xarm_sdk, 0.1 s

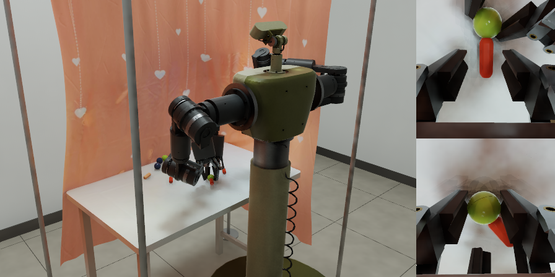R 354 -2 27, -9 15 -98, -94 -34 4, 33. L 323 37 54, 1 -26 -97, -56 -80 21, 38. Camera -988 1149 863, 72 -60 -34, -64 -77 0
right.set_servo_cartesian([354.2, -2.3, 26.6, 177.9, 9.9, -70.2])
right.set_gripper_position(362)
left.set_servo_cartesian([323.4, 36.7, 54.5, 167.6, -8.8, -33.1])
left.set_gripper_position(412)

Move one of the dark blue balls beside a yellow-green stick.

right.set_servo_cartesian([348.7, -0.5, 24.8, 177.9, 10.6, -70.0])
right.set_gripper_position(277)
left.set_servo_cartesian([365.9, 51.2, 74.2, 170.6, -12.6, -31.1])
left.set_gripper_position(437)
